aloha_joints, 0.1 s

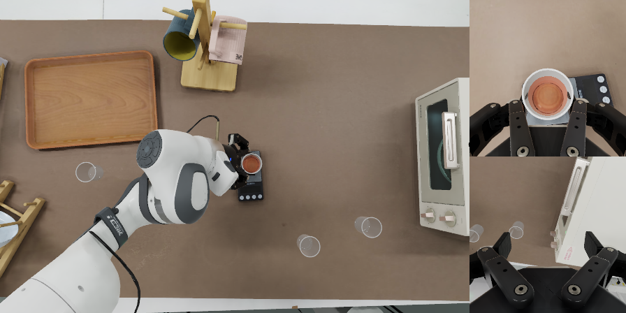R joints -3 -5 0 -93 -3 83 -15, 502 -452 373, -8 -5 -100, 22 -98 3, 87. L joints -40 22 -6 -113 -52 147 96, 488 -62 49, -2 -57 -82, -100 6 -1, 50. Camera 434 -16 865, 9 0 -100, 0 -100 0
[-0.698, 0.376, -0.107, -1.979, -0.909, 2.564, 1.668, 0.57, -0.061, -0.091, 0.004, -1.615, -0.060, 1.450, -0.256, 1.00]

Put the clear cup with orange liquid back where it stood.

[-0.702, 0.304, -0.090, -1.986, -0.854, 2.503, 1.593, 0.58, -0.061, -0.091, 0.004, -1.615, -0.060, 1.450, -0.256, 1.00]
